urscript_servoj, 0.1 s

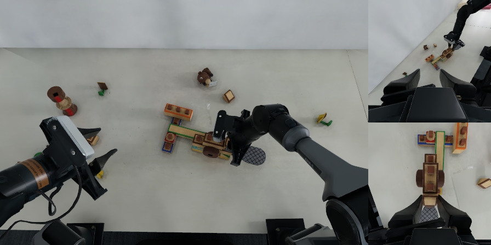R joints 23 93 -56 18 49 -63, 271 -131 112, 6 25 -97, 96 -27 0, 31. L joints -34 44 -62 -4 62 25, 175 165 368, 62 -45 -64, -73 -62 -27, 45. Camera 2 2 849, 42 1 -91, 1 -100 0
servoj([0.3985, 1.6233, -0.9737, 0.3106, 0.8604, -1.0982]) # right
rq_move(176) # right
servoj([-0.5894, 0.7649, -1.0857, -0.0635, 1.0814, 0.4281]) # left
rq_move(140) # left

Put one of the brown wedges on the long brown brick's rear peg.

servoj([0.3994, 1.6321, -0.9681, 0.3106, 0.8541, -1.1007]) # right
rq_move(255) # right
rq_move(138) # left
